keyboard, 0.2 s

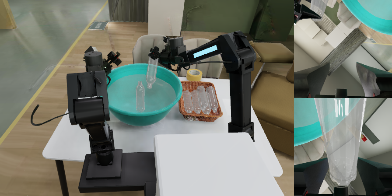R 39 491 962, -60 35 72, -72 -63 -29, 50. L -150 441 820, 19 15 97, -71 70 3, 56. Camera 847, 1 62 79, 100 -1 0

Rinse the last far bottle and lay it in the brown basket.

R> f8 w9 i6 q1 l3 x41 L> a7 f3 w4 k3 e4 j6
